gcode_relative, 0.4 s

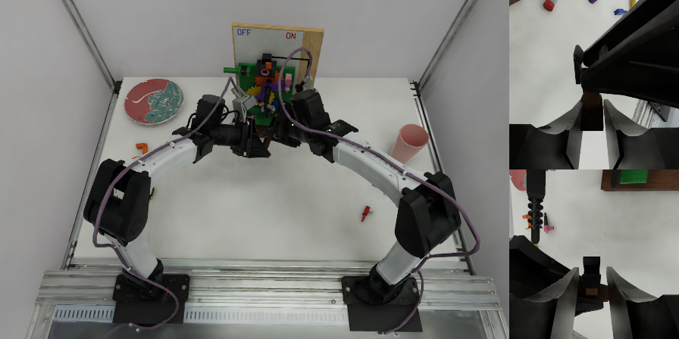R 377 -15 202, 64 46 -62, 4 -82 -57, 34. L 339 9 166, 22 -88 -42, -64 -45 62, 21. Camera -169 18 962, 49 2 -87, 1 -100 -1

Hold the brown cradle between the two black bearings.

T1 G91 G1 X-0.7 Y1.3 Z-0.6 A0.0 B0.0 C0.0 S29.3
T2 G91 G1 X0.0 Y0.0 Z0.0 A0.0 B0.0 C0.0 S0.0
